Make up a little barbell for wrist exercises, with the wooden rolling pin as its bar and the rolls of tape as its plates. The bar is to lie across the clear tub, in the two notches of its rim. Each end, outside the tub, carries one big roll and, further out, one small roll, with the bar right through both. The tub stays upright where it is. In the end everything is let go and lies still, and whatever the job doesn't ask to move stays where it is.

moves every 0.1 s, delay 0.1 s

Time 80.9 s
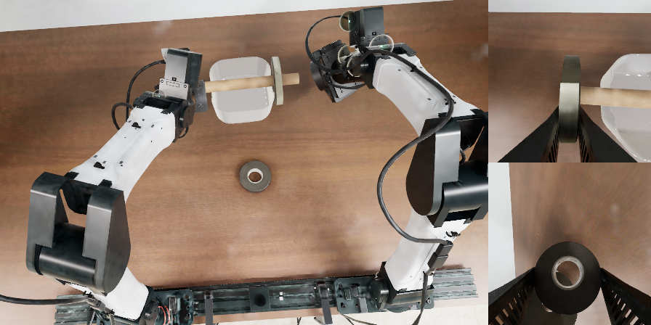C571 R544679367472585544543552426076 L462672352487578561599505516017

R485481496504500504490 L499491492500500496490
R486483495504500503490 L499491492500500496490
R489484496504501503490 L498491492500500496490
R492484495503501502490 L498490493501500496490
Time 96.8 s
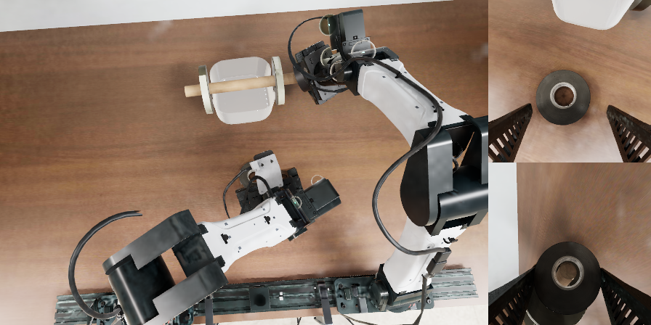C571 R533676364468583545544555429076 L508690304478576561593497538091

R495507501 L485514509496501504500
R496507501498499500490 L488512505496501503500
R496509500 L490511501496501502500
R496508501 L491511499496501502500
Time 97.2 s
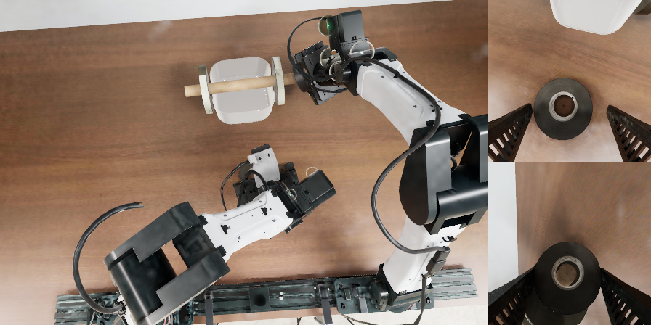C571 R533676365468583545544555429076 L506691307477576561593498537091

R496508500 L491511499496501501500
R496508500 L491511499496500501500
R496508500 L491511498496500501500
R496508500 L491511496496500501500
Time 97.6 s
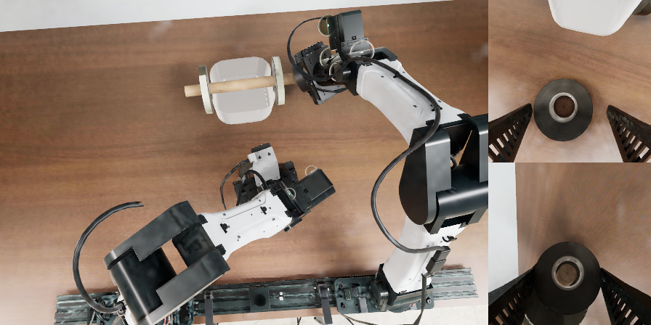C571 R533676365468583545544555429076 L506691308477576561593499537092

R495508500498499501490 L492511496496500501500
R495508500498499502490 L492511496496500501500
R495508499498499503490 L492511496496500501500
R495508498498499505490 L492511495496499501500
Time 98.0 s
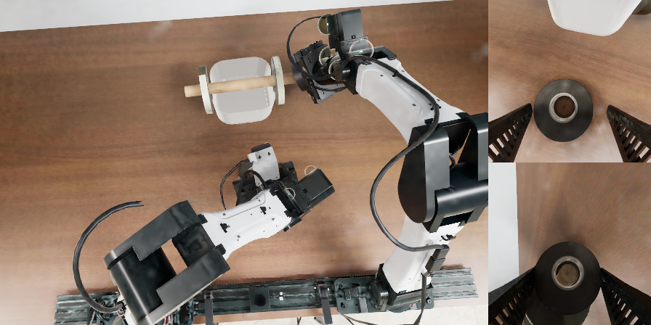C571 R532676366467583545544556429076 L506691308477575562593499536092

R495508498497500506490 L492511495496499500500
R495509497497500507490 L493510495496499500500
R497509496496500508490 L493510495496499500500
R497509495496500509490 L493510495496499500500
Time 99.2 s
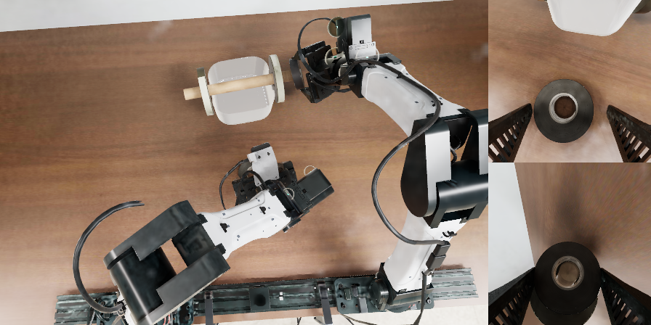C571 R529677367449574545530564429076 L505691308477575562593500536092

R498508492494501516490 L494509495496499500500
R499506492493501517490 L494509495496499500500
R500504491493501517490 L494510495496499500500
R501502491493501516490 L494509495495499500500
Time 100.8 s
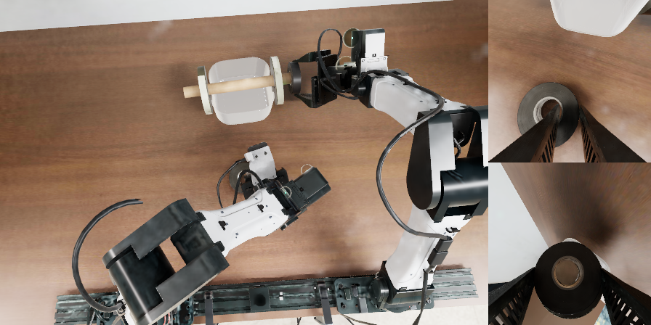C571 R528678364430559540510563423076 L504691308475575561593500537024

R502498500 L501505495497500499477
R502498501 L501505495497500499490
R502498501 L502505495497500499490
R502498502 L501505495497500499490
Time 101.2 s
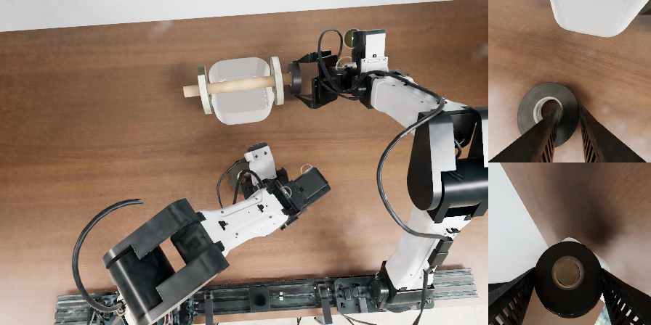C571 R528678364430559540509563423076 L504691308475575561593500537024

R502498502 L501505495497500499490
R501498502 L502505495497500499490
R501498502 L501505495497500499490
R501497501 L502505495497500499490
R500497501 L502505495497500499490
R500497501 L502505495497500499490
R500498501 L502505495497500499490
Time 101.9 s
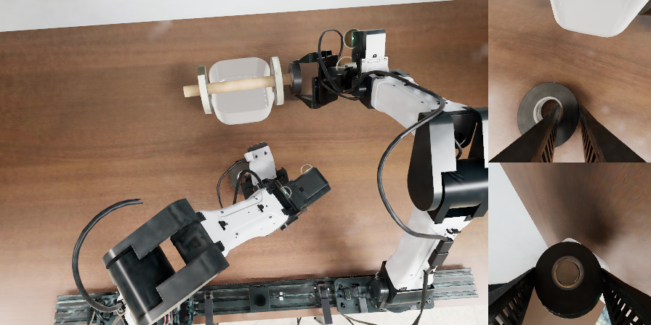C571 R528678364431560540509563423076 L504691308475575561593500537024

R500498501 L502505495497500499490
R500498501 L502505495497500499490
R500498501 L502505495497500499490
R500498501 L502505495497500499490
R500498501 L502505495497500499490
R499498501 L502505495497500499490
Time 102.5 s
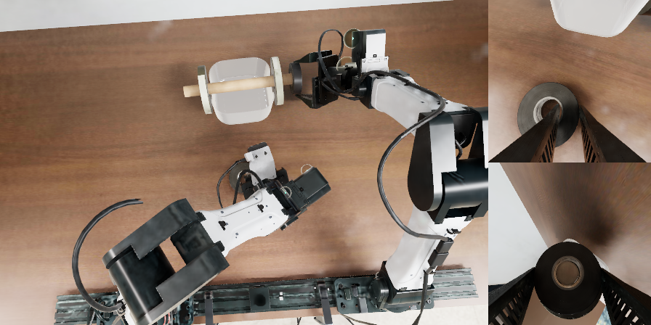C571 R528679364431560541509563423076 L504691308475575561593500537024

R499498501 L502505495497500499490
R499498501 L502505495497500499490
R499498501 L502505495497500499490
R499498501 L502505495497500499490
R499498501 L502505496497500499490
L502505495497500499490
R499498501 L502505495497500499490
L501505495497500499490
L502505495497500499490
R499498500 L502505495497500499516
R499498500 L502505495497500499516
R497498500 L502504496497500499513
R496497500 L502499498
R492497499 L503495498
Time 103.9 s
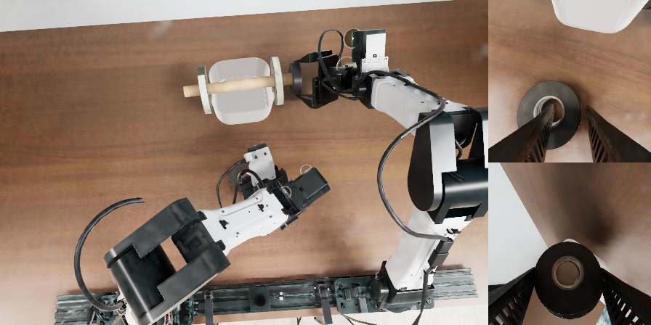C571 R528679364431560541509563423076 L503692308475576560593501537039

R489497499 L504491499
R488497499 L504481499500500498505
R484498498 L505472499501500497505
R483498498 L505460493503498496526
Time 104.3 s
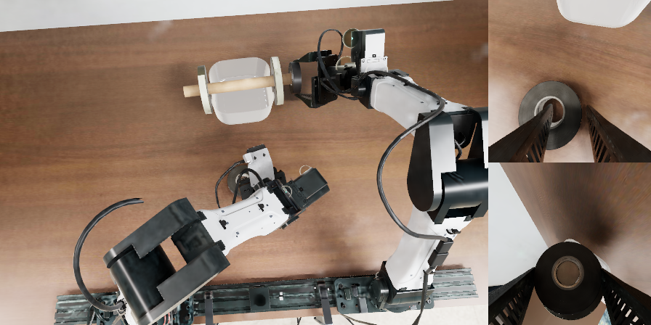C571 R528678364432560541509563423076 L502693306473578556593506537042

R484499497 L507448490506497494523
R488499497 L509443489509496492537
R492499498 L512443487511496490527
R493499498 L514455495511497491512
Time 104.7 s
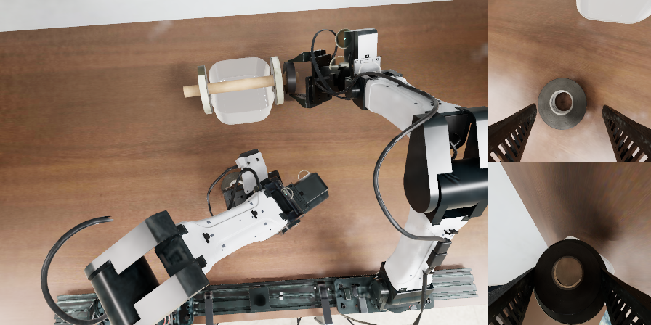C571 R525678364432560541509563423076 L497685298468580550591511539086

R493499497 L515466503511498491500
R493499498 L514473508510499493500
R493499498 L513475508509500494500
R494499497 L513475508509501495500
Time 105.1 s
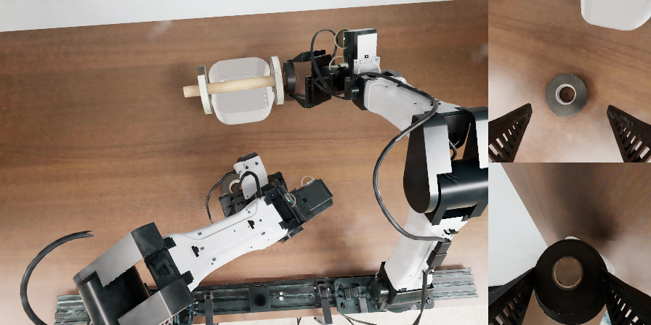C571 R524678364432560541509563423076 L498682296469580551590508543092

R497500498 L513475508509501495500
R499500498 L510477508508501496500
L504483507506501498500
L501492504504500500500
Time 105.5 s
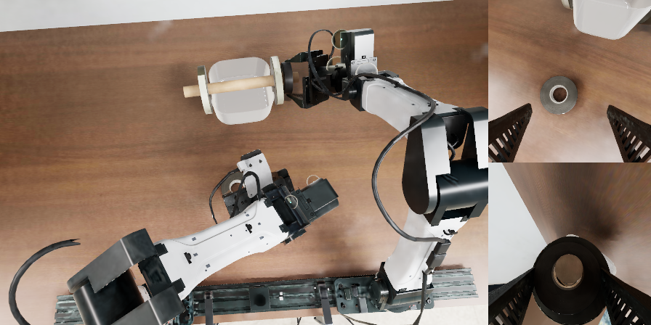C571 R523678364431560541509563423076 L501676298474579556591500542092

L499498502
R500500500500500500518 L500500501
R500500500500500500518
R500500500500500500515
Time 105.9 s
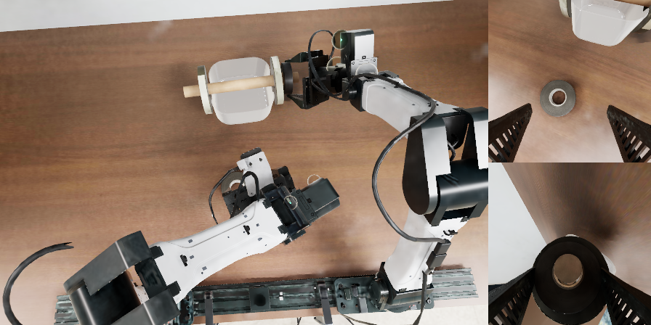C571 R523678364431560542509564423085 L501675298473577557591500542092

R500502499
R500504499
R500504499
R502504499
R503503499
R509502498
R515500497
R523496496
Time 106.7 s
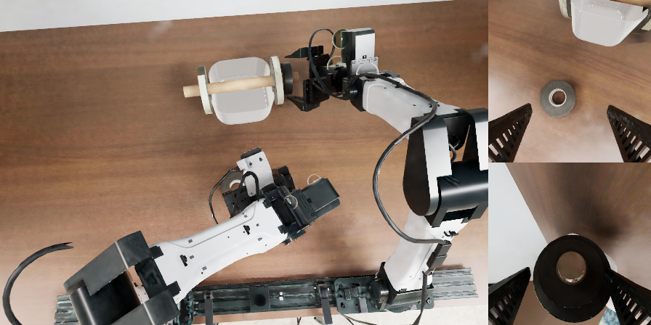C571 R523677364431560542509564423092 L501675298473577558591500542092

R532490498
R536483500
R532481502503498501500
R525479504504497501500
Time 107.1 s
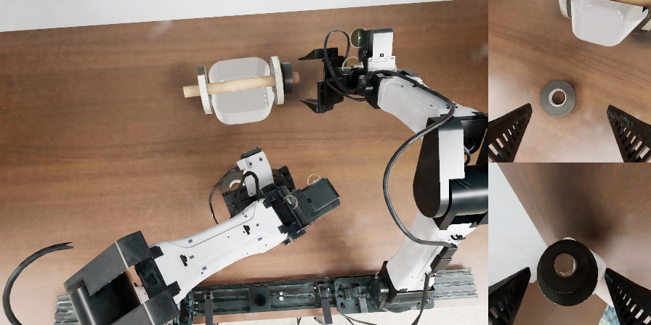C571 R533676361432562540508559420092 L501675298473577558591500542092

R519479507505497501500
R515477509506497500500
R513478509506498500500
R513479509506498500500
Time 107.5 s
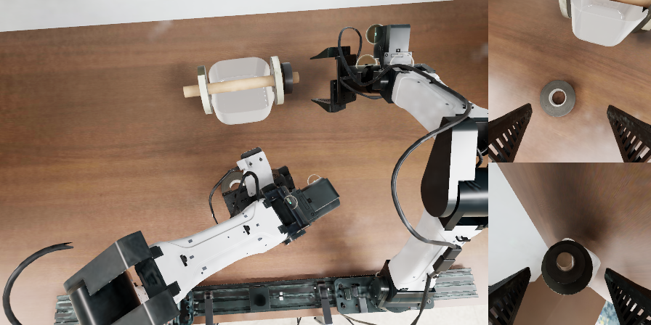C571 R538674361432562538508559420092 L501675298473577558591500542092

R513480508506499501500
R512481508506499501500
R512481508505499501500
R512481508504498500500
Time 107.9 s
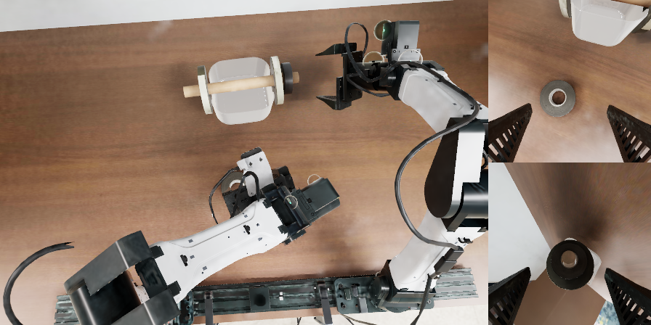C571 R540672362432562539508560420092 L501675298473577557591500542092

R510482508505499500500
R508485509506499500500
R506489507505499500500
R505489507505499501500
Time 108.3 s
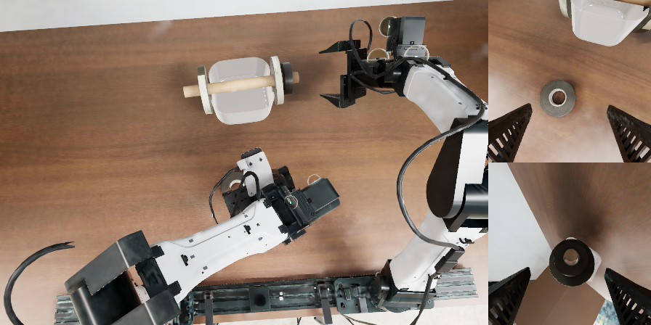C571 R542670362432562539509560420092 L501675298473577557591500542092

R505489507504499501500
R505489506504499501500
R505490506504499500500
R503495503
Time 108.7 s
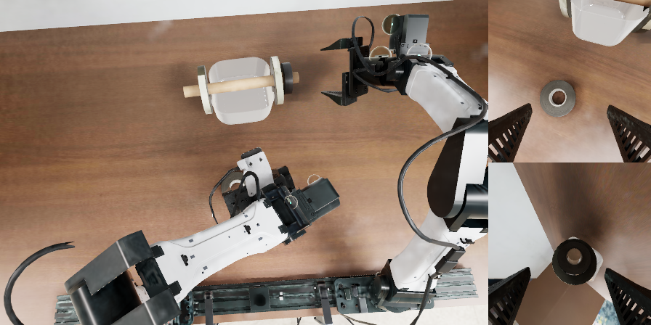C571 R543668363431560541509562422092 L501675298473577557591500542092

R501497501
hold
hold
hold
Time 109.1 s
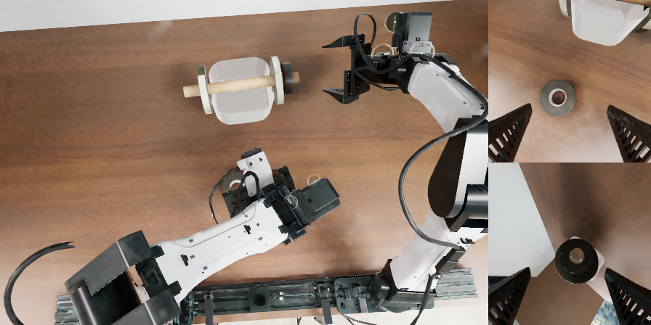C571 R543667364431560541510563423092 L501675298473577557591500542092

hold
L499502498
L497504496
L494510492
L489516488
L485522484
L483524483
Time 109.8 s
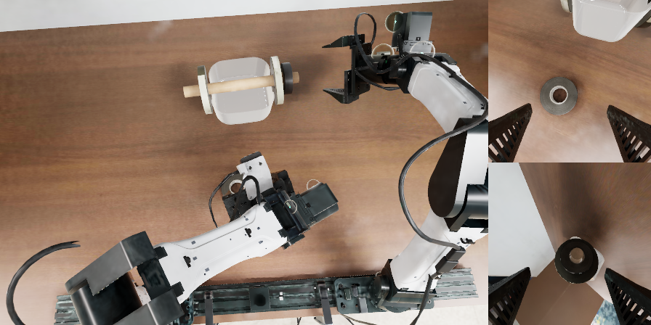C571 R543667364431560541510563423092 L500680296473578557591501542092

L486523486
L487521489
L490520493
L491522495
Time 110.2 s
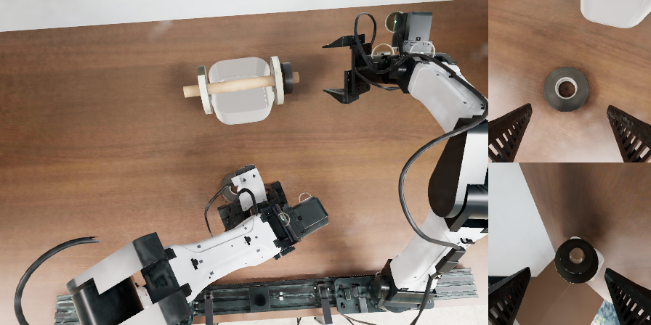C571 R543667364431560541510563423092 L498686293474578557591500542092

L492522497
L490521497499500503500
L489516500
L488513503
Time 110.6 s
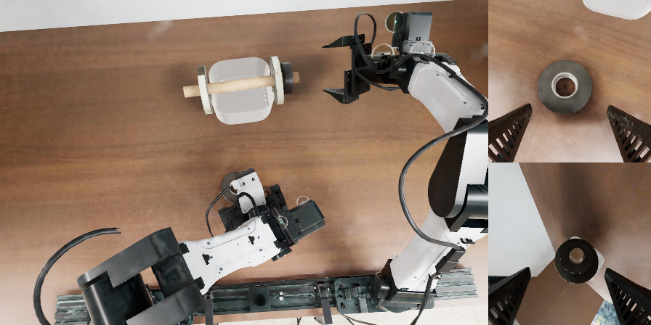C571 R543667364431560541510563423092 L498691293474578558591499542092

L487510506499500503500
L484509508498500504500
L484507507498500504500
L484507506498501504500
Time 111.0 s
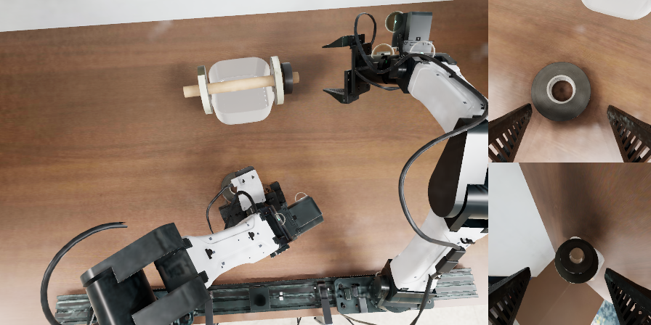C571 R543667364431560541510563423092 L498692295475577558591497542092

L485507505498501504500
L484507506498501504500
L486506505498500503500
L485507505498500503500
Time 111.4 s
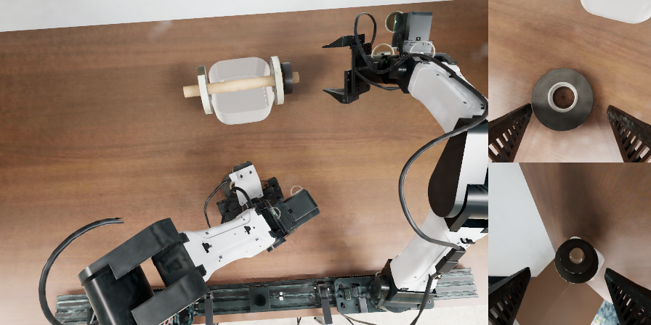C571 R543667364431560541510563423092 L497692298475577558591498542092

L486506505498500503500
L486506504498501503500
L487506501498501503500
L488507499498501504500
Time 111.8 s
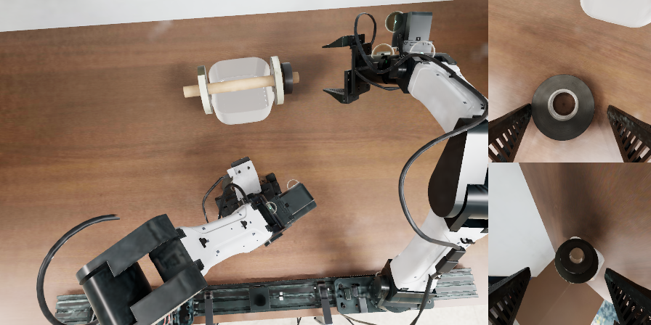C571 R543667364431560541510563423092 L496692300475578558591498542092

L488506498498500503500
L489506498499500503500
L489506498499500503500
L491504499
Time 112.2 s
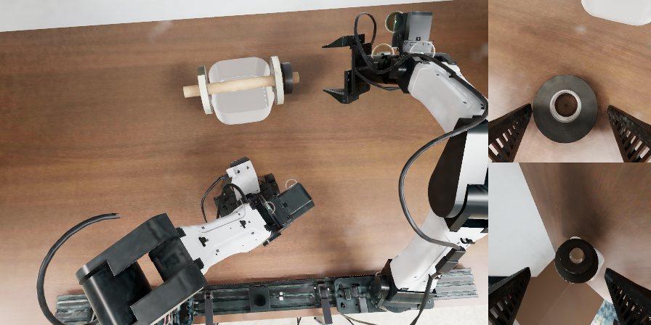C571 R543667364431560541510563423092 L495694299474578557591500541092

L494502500
L497500500
L499500500500500500460
L500499501500499500460
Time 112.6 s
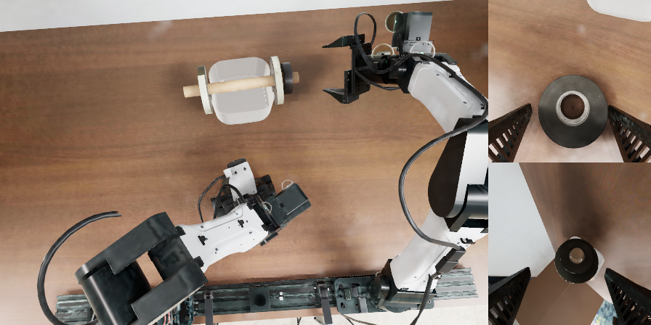C571 R543667364431560541510563423092 L493694299473578557591501541084

L500499500500499500460
L500499501500499500460
L500499501500499500460
hold
